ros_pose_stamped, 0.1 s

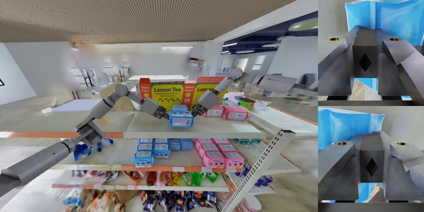R 630 -216 426, 5 55 -83, 0 -83 -55, 0. L 628 -56 422, -1 -83 -56, 0 -56 83, 0. Base. Camera 96 -1 769, 90 2 -44, 1 -100 -1
right_pose: {position: {x: 0.6297, y: -0.2162, z: 0.4259}, orientation: {x: -0.957, y: 0.007, z: -0.025, w: 0.289}}
right_gripper: {position: 0.0000}
left_pose: {position: {x: 0.6283, y: -0.0565, z: 0.4220}, orientation: {x: 0.882, y: -0.004, z: -0.004, w: 0.471}}
left_gripper: {position: 0.0000}
base: {forward: 0.0000, left: 0.0000, turn_left: 0.000}

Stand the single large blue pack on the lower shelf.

right_pose: {position: {x: 0.6179, y: -0.2144, z: 0.4271}, orientation: {x: -0.954, y: 0.009, z: -0.018, w: 0.298}}
left_pose: {position: {x: 0.6165, y: -0.0544, z: 0.4234}, orientation: {x: 0.883, y: -0.001, z: -0.010, w: 0.470}}
